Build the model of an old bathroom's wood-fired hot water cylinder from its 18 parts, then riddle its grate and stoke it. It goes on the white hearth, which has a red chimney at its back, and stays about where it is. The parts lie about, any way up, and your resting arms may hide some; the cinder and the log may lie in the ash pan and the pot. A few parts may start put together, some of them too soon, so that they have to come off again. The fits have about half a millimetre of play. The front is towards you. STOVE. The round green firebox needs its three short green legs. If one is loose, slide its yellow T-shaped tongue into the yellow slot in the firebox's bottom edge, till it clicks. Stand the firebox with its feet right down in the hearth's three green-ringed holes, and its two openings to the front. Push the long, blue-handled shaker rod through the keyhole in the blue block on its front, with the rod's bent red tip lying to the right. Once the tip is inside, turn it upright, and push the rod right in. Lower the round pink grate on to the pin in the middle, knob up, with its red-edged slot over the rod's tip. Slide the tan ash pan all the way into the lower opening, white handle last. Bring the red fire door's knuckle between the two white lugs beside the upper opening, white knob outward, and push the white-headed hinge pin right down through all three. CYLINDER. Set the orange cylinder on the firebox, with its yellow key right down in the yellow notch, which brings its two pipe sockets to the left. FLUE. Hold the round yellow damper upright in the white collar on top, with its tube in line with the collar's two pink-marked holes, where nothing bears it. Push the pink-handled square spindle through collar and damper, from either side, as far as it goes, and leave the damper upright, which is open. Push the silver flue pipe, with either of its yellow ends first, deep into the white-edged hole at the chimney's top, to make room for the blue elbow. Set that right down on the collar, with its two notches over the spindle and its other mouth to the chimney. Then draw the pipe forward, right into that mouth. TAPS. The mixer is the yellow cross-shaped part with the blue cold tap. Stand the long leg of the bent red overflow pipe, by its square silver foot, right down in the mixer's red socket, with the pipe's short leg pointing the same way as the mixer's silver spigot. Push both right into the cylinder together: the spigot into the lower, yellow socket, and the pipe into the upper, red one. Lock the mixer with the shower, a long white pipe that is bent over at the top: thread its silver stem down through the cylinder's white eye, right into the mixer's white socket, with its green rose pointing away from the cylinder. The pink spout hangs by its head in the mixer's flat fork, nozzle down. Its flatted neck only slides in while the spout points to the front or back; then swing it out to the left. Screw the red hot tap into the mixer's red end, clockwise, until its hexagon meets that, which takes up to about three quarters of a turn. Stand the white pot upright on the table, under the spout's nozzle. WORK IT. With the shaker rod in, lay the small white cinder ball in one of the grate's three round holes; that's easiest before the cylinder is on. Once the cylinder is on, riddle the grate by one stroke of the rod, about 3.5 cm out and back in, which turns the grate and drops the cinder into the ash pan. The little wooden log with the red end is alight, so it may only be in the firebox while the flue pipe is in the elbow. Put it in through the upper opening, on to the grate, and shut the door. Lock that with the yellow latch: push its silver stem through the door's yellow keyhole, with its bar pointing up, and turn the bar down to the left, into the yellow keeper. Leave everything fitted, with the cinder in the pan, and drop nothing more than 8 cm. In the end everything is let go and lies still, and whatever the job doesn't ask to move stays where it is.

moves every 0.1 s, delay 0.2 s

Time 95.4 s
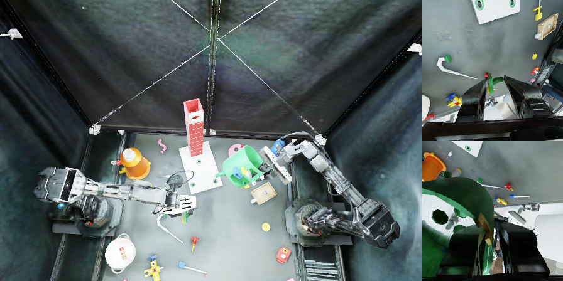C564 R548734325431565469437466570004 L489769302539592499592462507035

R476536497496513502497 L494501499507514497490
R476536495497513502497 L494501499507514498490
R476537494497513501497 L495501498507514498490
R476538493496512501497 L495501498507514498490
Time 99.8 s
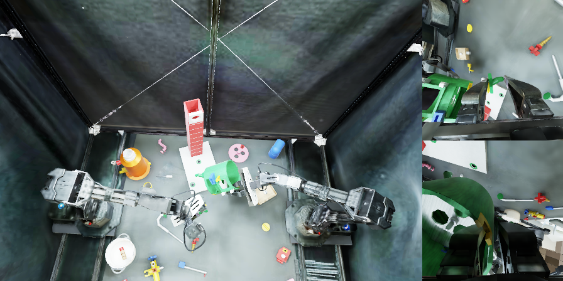C564 R525764321419558494470468590004 L503769302554584505427550453035

L514501506511514501490
L511501505508510501490
L510501506506509501490
L510500505506509501490
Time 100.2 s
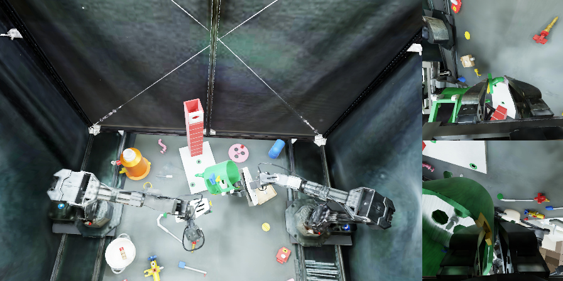C564 R525764321419558494470468590004 L507769303553584507419553477035

L510499506507509501490
L508500504505507501490
L505501502503504500490
L502500501
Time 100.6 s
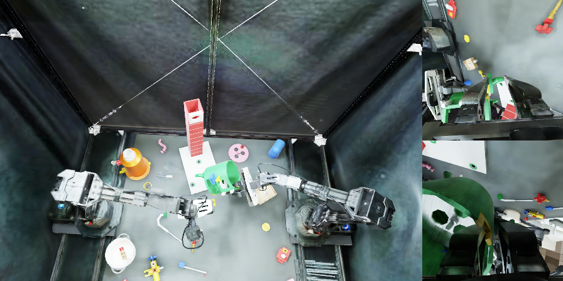C564 R525764321419558494470468590004 L510769304553585508416553492035

hold
hold
hold
hold
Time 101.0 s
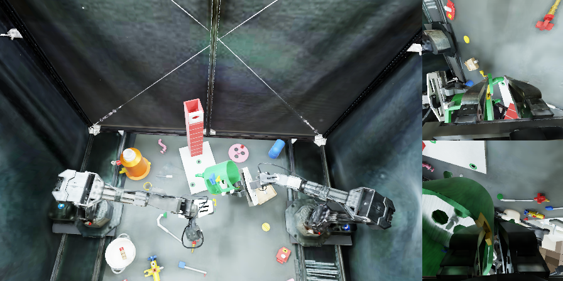C564 R525764321419558494470468590004 L510769304553585508415553494035

hold
hold
hold
hold
L500501505499499501490
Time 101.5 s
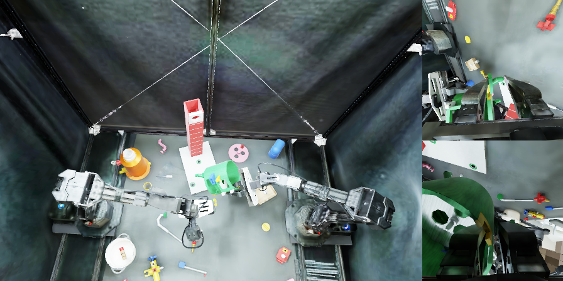C564 R525764321419558494470468590004 L511769304553584508416554495035

L501502508
L501501512499498502490
L502499511
L503497507
L503498505
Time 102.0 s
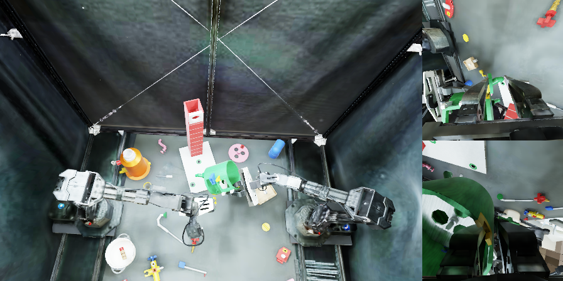C564 R525764321419558494470468590004 L511770307552585508415552494035

L503498504
L500497505
L499496505
L498496504
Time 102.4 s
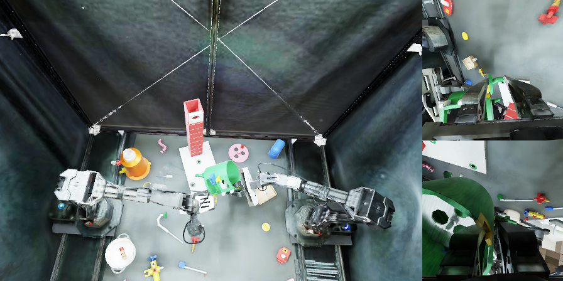C564 R525764321419558494470468590004 L511770308551586508415552493035

L497497504
L498497504
L497497504
L497498503
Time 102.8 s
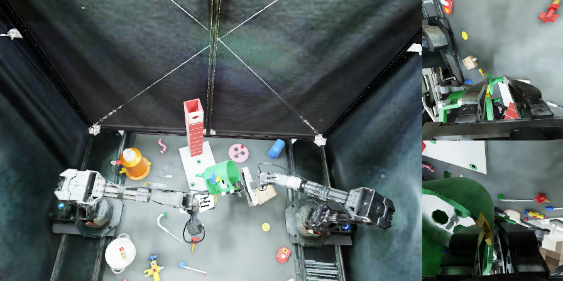C564 R525764321419559494470468590004 L511770309551586508415552494035

L498497503
L498497502
L498497503
L498497503
L498498502
L498497503
L498498503
L499498502
hold
